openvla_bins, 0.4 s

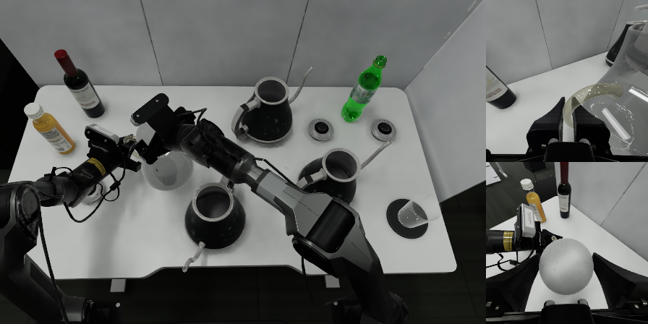R -200 -67 744, -61 -14 78, 63 -68 37, 89. L -293 -57 859, 37 -54 76, 89 45 -12, 11. Camera 850, 4 -45 -89

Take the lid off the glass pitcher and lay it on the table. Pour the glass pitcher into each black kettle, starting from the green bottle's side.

129 116 105 128 128 128 124 128 128 128 128 128 128 0
